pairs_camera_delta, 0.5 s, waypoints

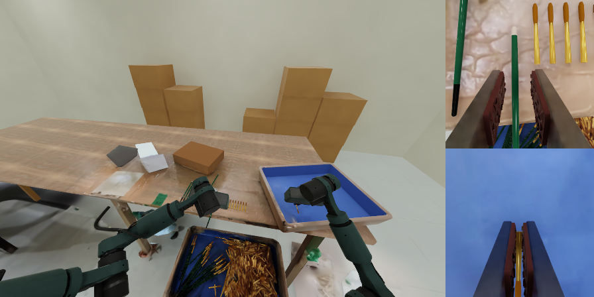R 346 254 676, 6 54 84, 99 7 -12, 3. L -42 262 675, 10 56 83, 97 14 -21, 17. Base. Camera 611, 0 -85 -53

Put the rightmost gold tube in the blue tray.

R: position x=-1 y=+5 z=+3 rotation rx=-0.1 ry=+0.1 rz=+0.0 grip=-3 | L: position x=-1 y=+1 z=+11 rotation rx=+0.4 ry=+0.5 rz=+0.1 grip=+1 | base forward=+0 left=+0 turn_left=+0.0
